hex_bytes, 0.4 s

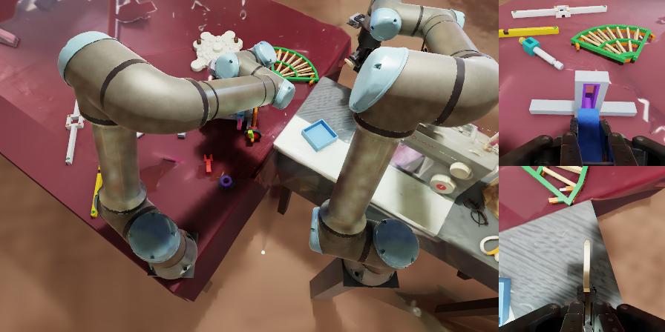R 381 807 827, 0 100 -1, 80 0 60, 6. L -172 862 739, -69 72 9, 10 -3 99, 26. Camera 975, -1 88 47, 100 1 0

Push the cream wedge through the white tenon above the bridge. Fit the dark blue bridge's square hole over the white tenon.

800800800800800800FFF7EB7FF816800800800FED
